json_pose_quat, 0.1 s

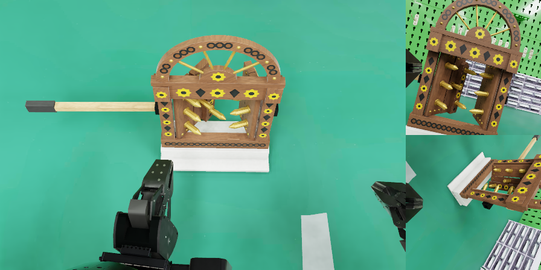R 422 -204 183, 69 45 -57, 65 -73 21, 0. L 462 119 179, 98 -18 1, -4 -25 -97, 0. Camera 140 55 832, 50 0 -86, 1 -100 0
{"right": {"position": [0.422, -0.204, 0.183], "rotation": [0.072, -0.810, -0.361, -0.456], "gripper": 0.000}, "left": {"position": [0.462, 0.119, 0.179], "rotation": [0.380, -0.517, 0.479, -0.599], "gripper": 0.000}}

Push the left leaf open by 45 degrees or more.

{"right": {"position": [0.422, -0.205, 0.183], "rotation": [0.073, -0.810, -0.362, -0.456], "gripper": 0.041}, "left": {"position": [0.461, 0.118, 0.179], "rotation": [0.378, -0.519, 0.481, -0.597], "gripper": 0.041}}
